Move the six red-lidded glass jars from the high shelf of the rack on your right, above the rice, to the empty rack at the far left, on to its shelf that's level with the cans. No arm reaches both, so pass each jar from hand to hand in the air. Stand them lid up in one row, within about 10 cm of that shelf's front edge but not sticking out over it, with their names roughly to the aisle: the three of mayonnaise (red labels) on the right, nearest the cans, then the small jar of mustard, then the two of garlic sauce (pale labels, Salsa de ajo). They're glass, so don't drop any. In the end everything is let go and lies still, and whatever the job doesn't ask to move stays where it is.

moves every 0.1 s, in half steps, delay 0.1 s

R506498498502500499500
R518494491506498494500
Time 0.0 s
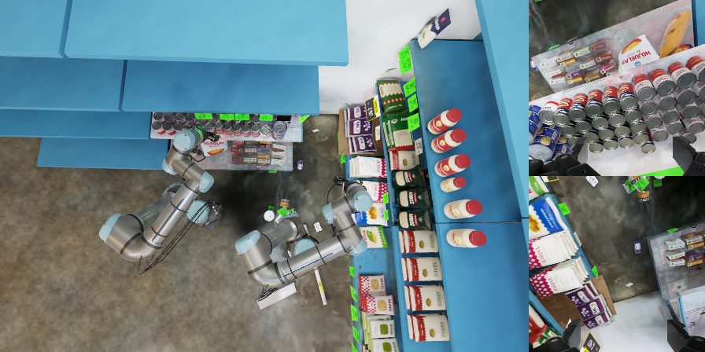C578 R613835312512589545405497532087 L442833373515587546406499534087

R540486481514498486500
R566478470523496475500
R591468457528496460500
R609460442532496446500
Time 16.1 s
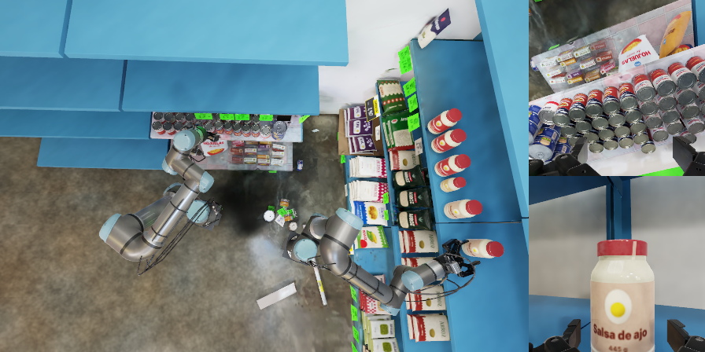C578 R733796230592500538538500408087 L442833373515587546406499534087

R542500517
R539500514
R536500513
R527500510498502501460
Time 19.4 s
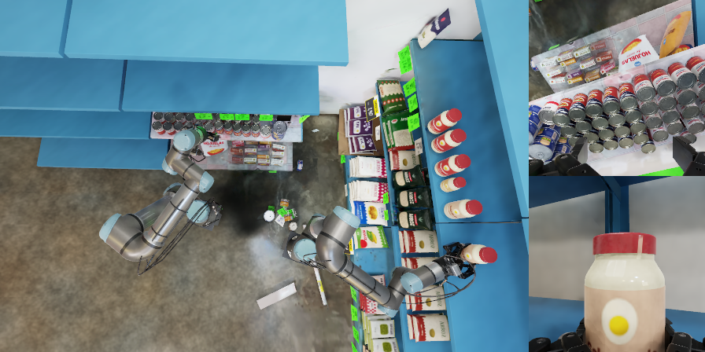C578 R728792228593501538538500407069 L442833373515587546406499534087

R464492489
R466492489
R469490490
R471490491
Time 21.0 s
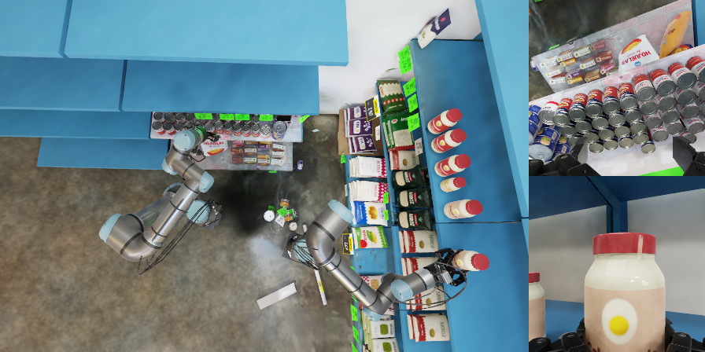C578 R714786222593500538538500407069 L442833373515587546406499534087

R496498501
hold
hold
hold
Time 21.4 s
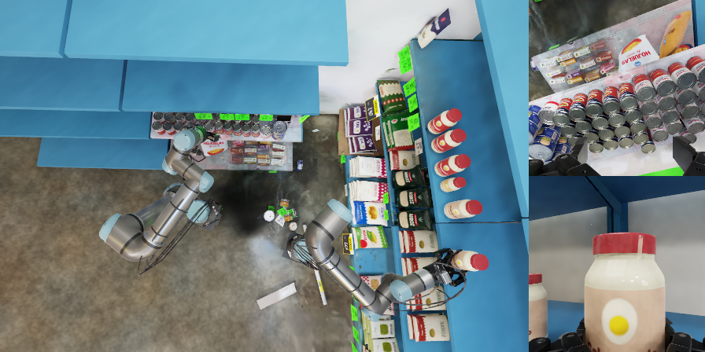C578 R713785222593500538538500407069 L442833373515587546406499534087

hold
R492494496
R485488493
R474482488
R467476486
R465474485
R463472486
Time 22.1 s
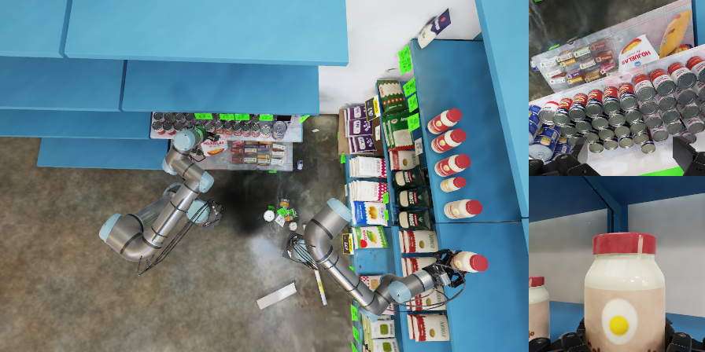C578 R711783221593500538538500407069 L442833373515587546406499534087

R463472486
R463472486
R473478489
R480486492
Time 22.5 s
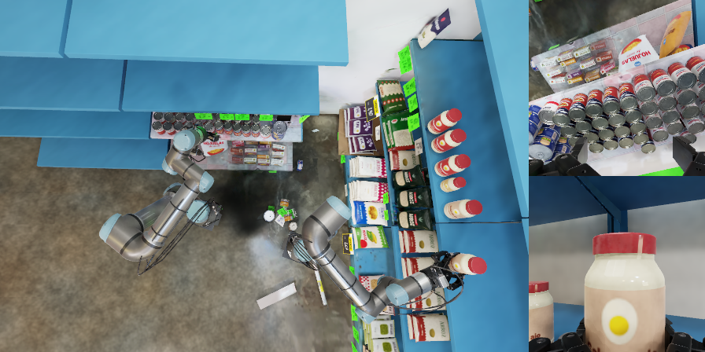C578 R706780219593500538538500407069 L442833373515587546406499534087

R490490495
R495494498
R497496499
R497496499
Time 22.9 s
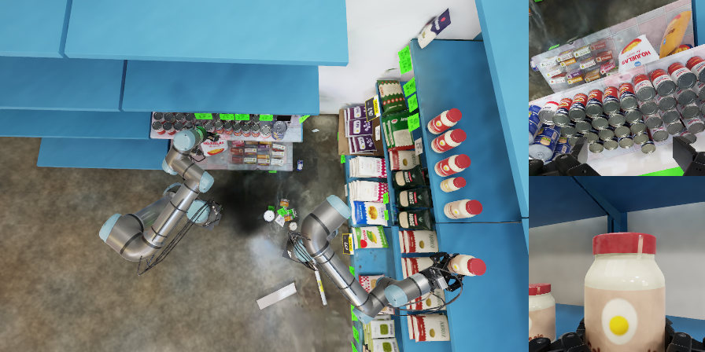C578 R705779219593500538538500407069 L442833373515587546406499534087

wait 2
L497504497498494501500
L492506494496488499500
L484512491494480500500
L478514487490472501500
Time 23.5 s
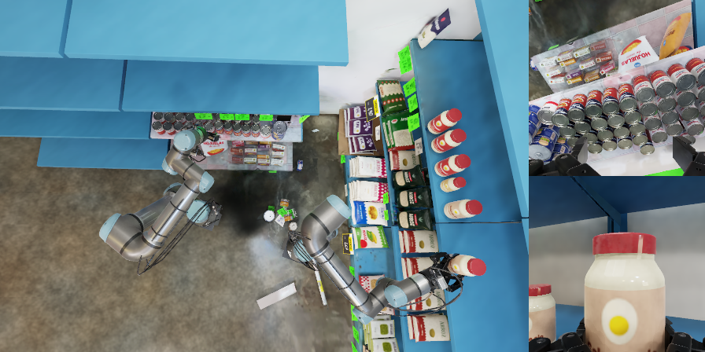C578 R705779219593500538538500407069 L442834373514588546405499532087

L471518483488464502500
L465520479488456502500
L458520477488448502500
L453522474489442504500
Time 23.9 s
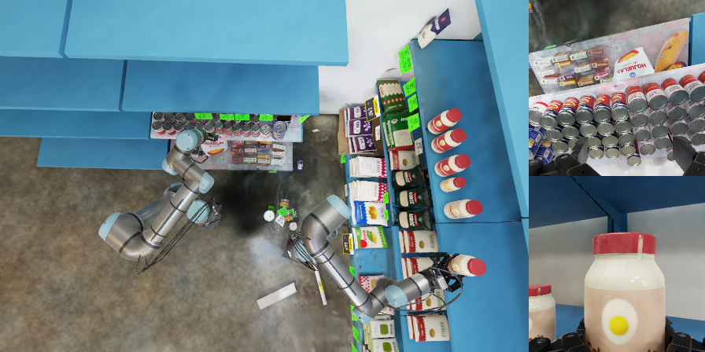C578 R705779219593500538538500407069 L439836371507590543402499518087

L446520473489438506500
L441518470492434507500
L436516470495430510500
L434512468500428511500
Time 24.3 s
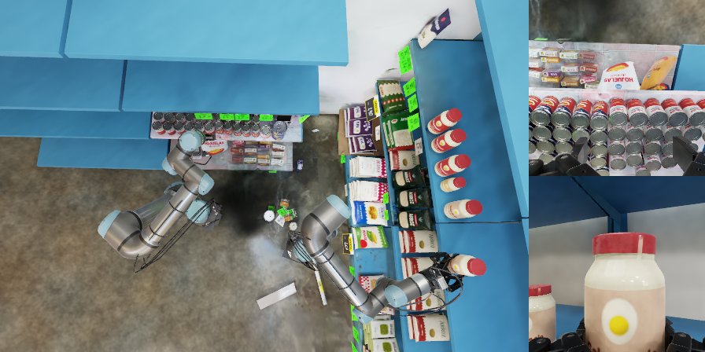C578 R705779219593500538538500407069 L432839368495592539400497493087

L430506470504428511500
L429502472508428512500
L429496472511430513500
L429492474515432514500
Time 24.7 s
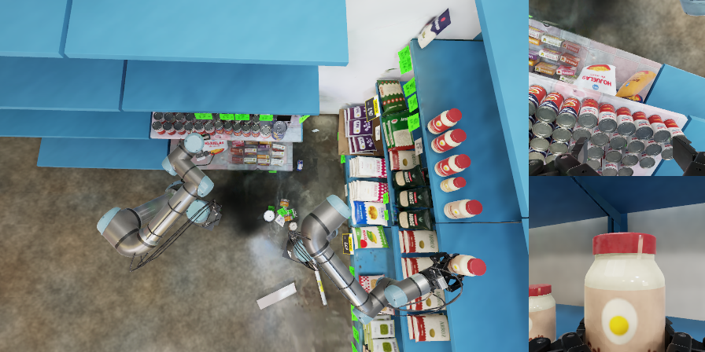C578 R705779219593500538538500407069 L423840363477591535409493460087

L431488478518434515500
L434484481522438515500
L437482484524442515500
L440480487526448514500
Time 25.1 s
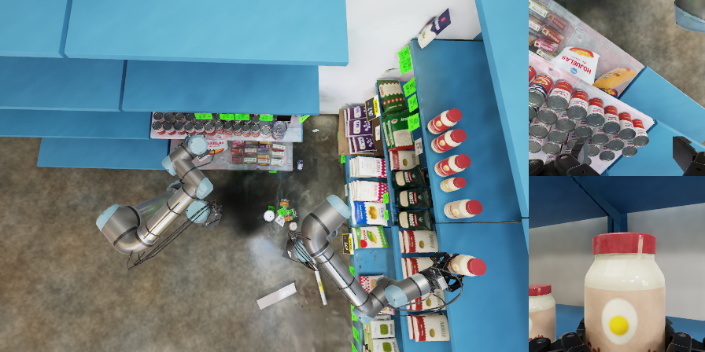C578 R705779219593500538538500407069 L416839361464587533422491438087

L445478490526454512500
L452478491525460510500
L457478494524466508500
L464480496522472507500
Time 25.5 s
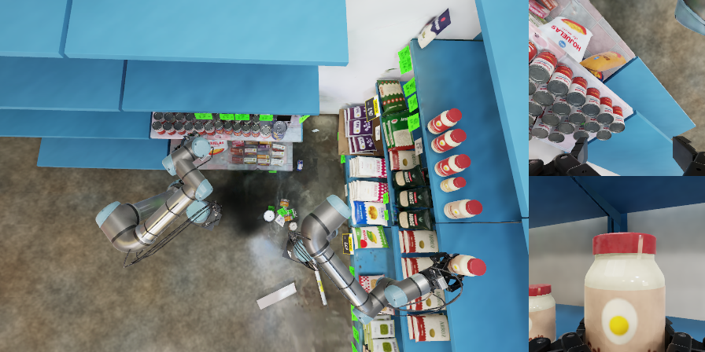C578 R705779219593500538538500407069 L409837359452581533436494423087

L473482497517478507500
L480486498512484504500
L487490498508490504500
L493494498505494502500
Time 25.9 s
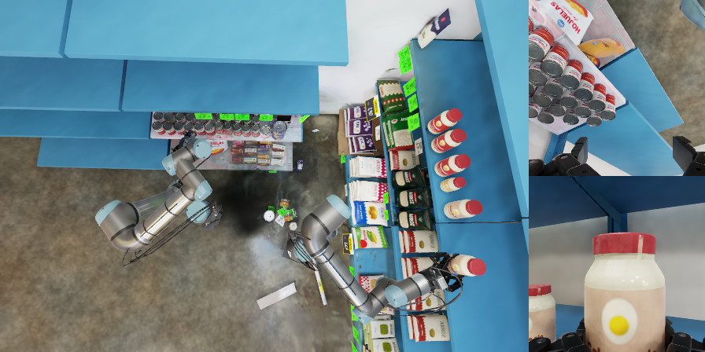C578 R705779219593500538538500407069 L405835359447577534445499417087

L497498499
L500498500
hold
hold
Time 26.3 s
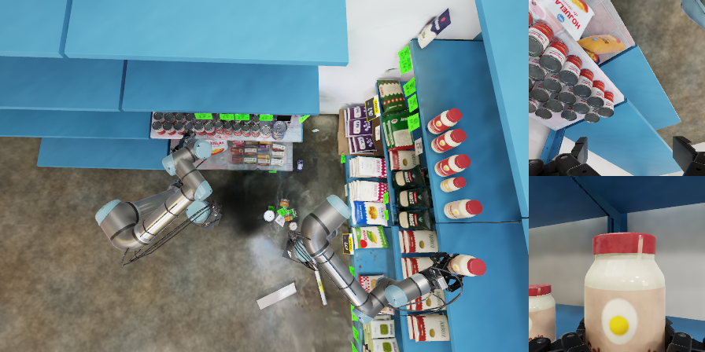C578 R705779219593500538538500407069 L405834359446576535446500416087

hold
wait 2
R500502511500498500490
R495506544500492500490
R487514596500482500490
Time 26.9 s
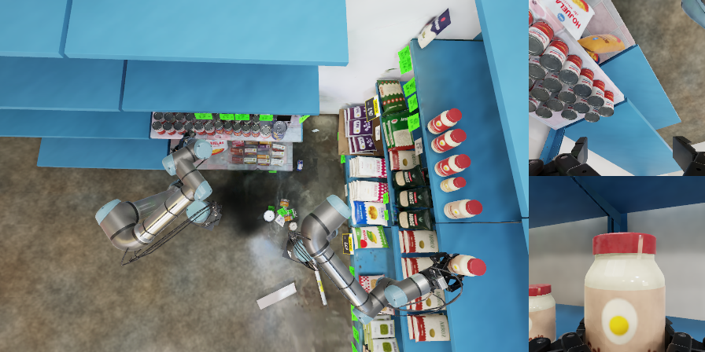C578 R705779219593500538538500407069 L405834359445576535446500416087

R474522660499468498490
R453530725499456498490
R424538782499442498490
R432532732500452500490
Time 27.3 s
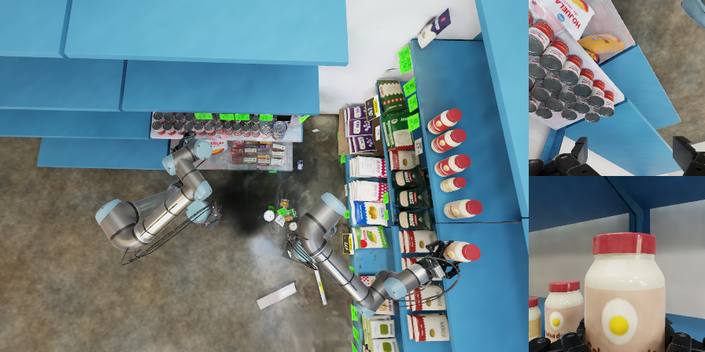C578 R702782240586500551551500414069 L405834359445576535446500416087

R398538763500444500490
R418528693500460500490
R377536733500448500490
R399528676500460500490
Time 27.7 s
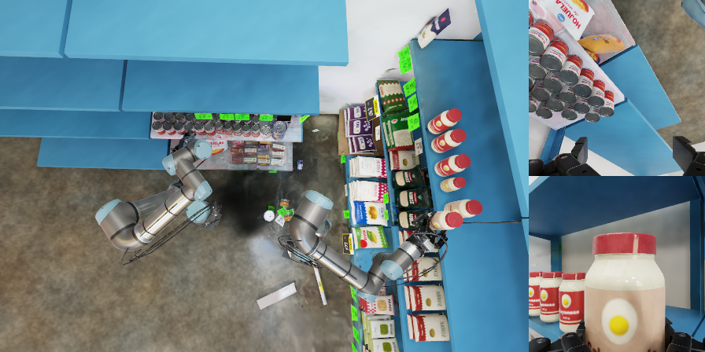C578 R691786268574500567567500426069 L405834359446576535446500416087

R350540723500446500490
R378532671500458500490
R321542712499444498490
R356532662499456498490
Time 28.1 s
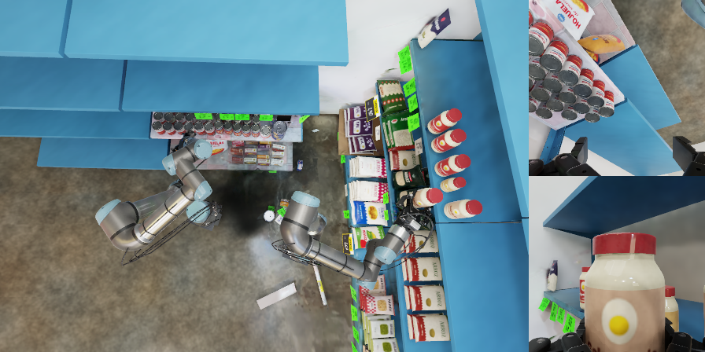C578 R678790289561500579579500439069 L405834359446576535446500416087

R293544695499442498490
R335534644500456500490
R271546668500442500490
R319536624500454500490
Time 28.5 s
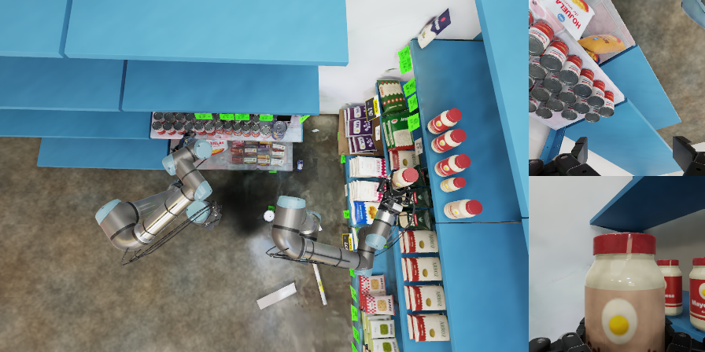C578 R655795313541500591591500459069 L405834359446576535446500416087

R256548638500442500490
R308538600500454500490
R249548606500442500490
R303536574500456500490
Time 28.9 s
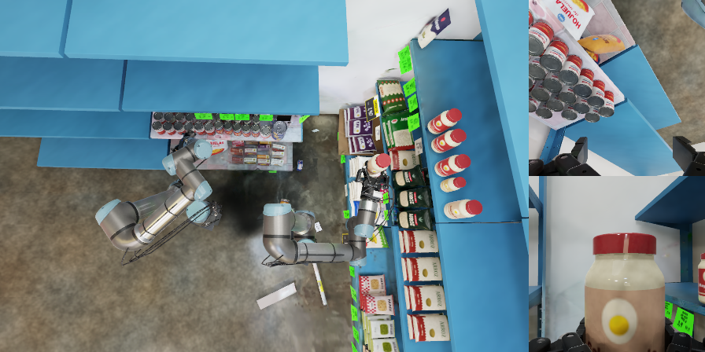C578 R632800327523500597597500477069 L405834359446576535446500416087

R250546572500444500490
R211554558500438500490
R260544543500448500490
R235550526499444498490
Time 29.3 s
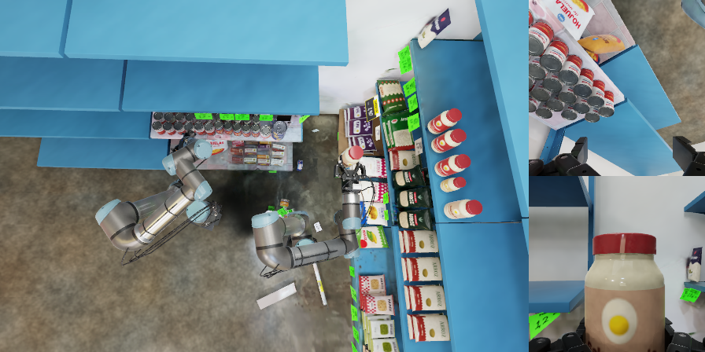C578 R603805337500500600600500500069 L405834359446576535446500416087

R234552505499442498490
R291540498501454497490
R291542485500454500490
R308538475502458499490
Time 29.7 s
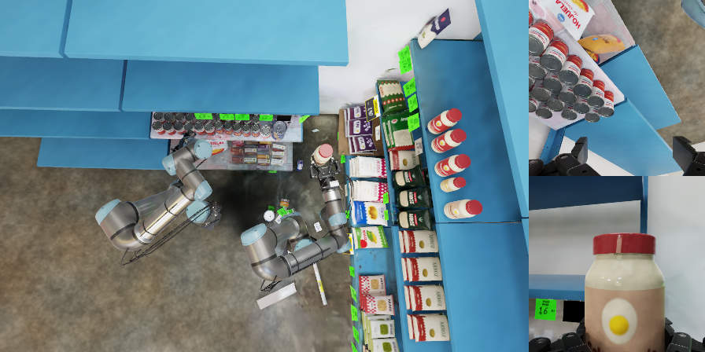C578 R570811339476500597597500524069 L405834359446576535446500416087

R328534470500462500490
R362528471500470500490
R407518478500480500490
R444512486500488500490
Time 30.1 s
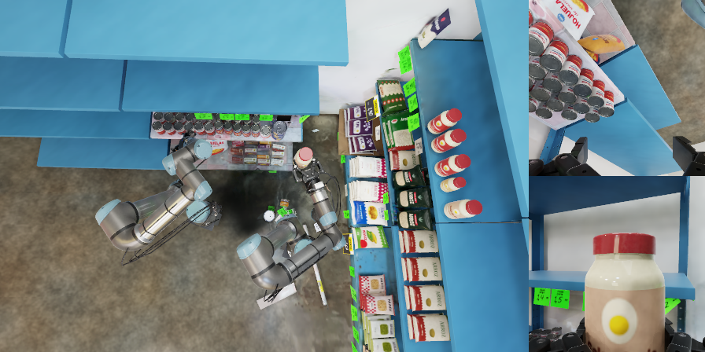C578 R553815336463500593593500537069 L405834359446576535446500416087

R471506491500494500490
R486502496
R493502498
R496500499
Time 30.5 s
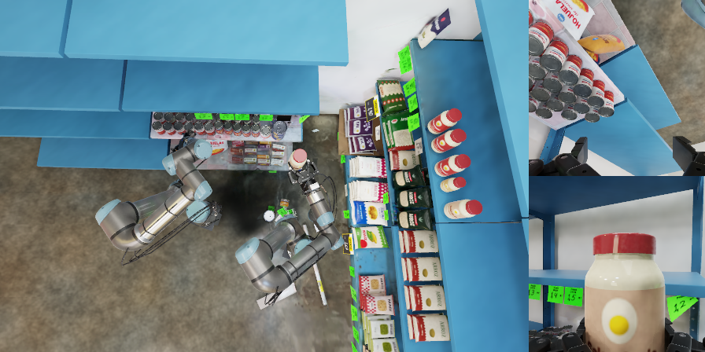C578 R548816335459500591591500541069 L405834359445576535446500416087

hold
hold
hold
hold
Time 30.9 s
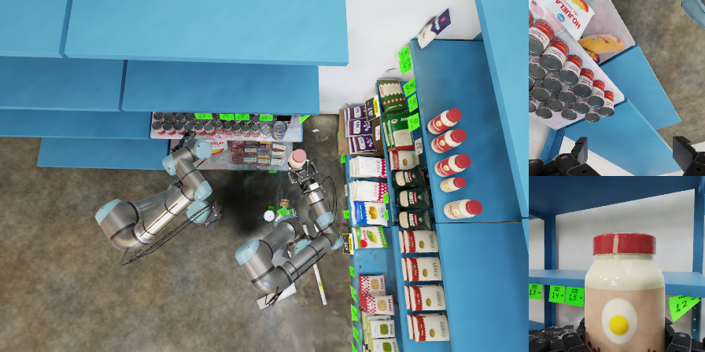C578 R547816335459500591591500541069 L405834359445576535446500416087

hold
R501500502
R496496506500496500490
R488492515500492500490
R480488526500488500490
R467486539500484500490
R452486555500480500490
R434490570500478500490
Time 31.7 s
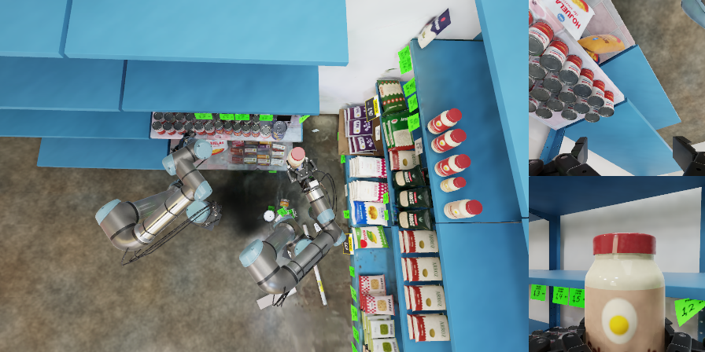C578 R544815338454500589589500546069 L405834359445576535446500416087

R412498587500474500490
R387508600500470500490
R356520609500468500490
R322536614500466500490
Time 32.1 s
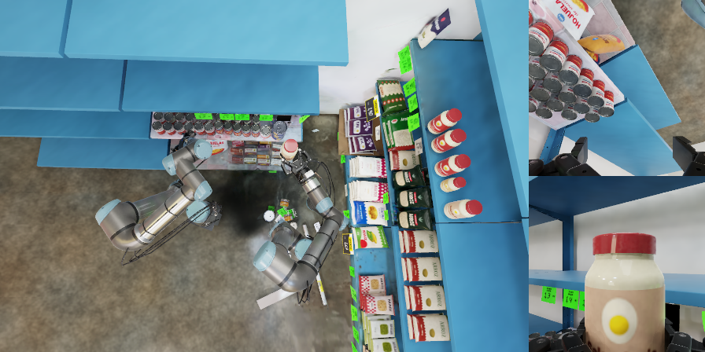C578 R534814348445500583583500555069 L405834359445576535446500416087

R287554612500464500490
R252574603502462499490
R300562576502472499490
R275576559502472499490
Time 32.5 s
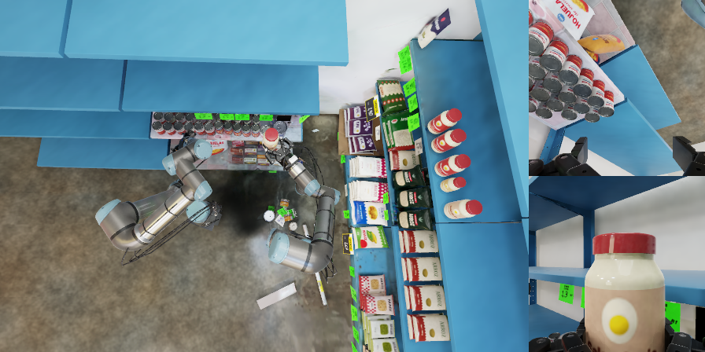C578 R509821362433500574574500567069 L405834359445576535446500416087

R251590540500472500490
R299574525500476500490
R267590508500474500490
R247604486500474500490
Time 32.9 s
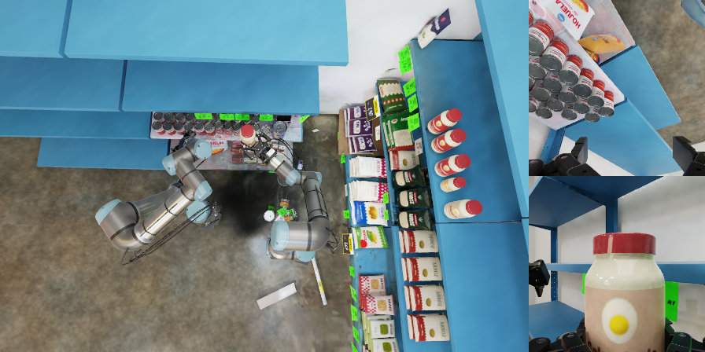C578 R486829366426500568568500574069 L405834359445576535446500416087

R295586484500480500490
R275600463500478500490
R268608445500478500490
R317586451500482500490
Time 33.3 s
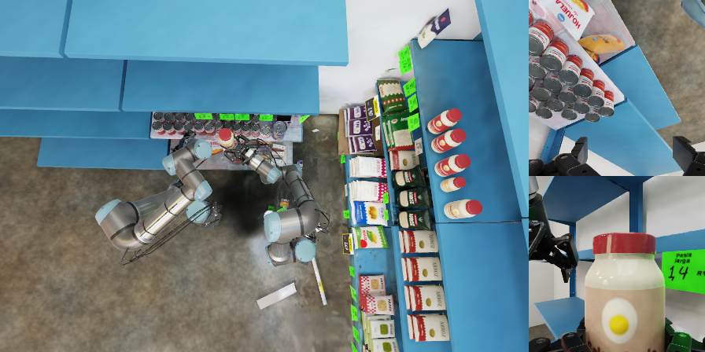C578 R456842364420501559559500580069 L405834359445576535446500416087

R309594434500482500490
R316594423503482501490
R322592417503482501490
R344584420503484501490
